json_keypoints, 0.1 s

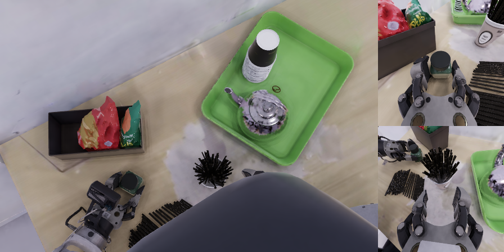R 221 -154 96, 77 42 -47, 43 -90 -10, 64. L 361 59 40, 47 -82 -31, -87 -50 0, 51. Camera 183 -3 1096, 21 -12 -97, -50 -86 0
{"right": {"points": [128.3, -204.4, 152.2, 202.7, -115.7, 99.6, 239.3, -191.4, 91.4]}, "left": {"points": [304.1, 158.0, 77.1, 329.8, 41.3, 39.8, 391.8, 76.8, 39.8]}}

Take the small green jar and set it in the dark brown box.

{"right": {"points": [128.0, -202.1, 144.2, 203.6, -113.5, 93.0, 239.8, -189.8, 84.6]}, "left": {"points": [304.0, 157.0, 73.7, 334.5, 43.1, 36.1, 387.2, 73.4, 36.0]}}
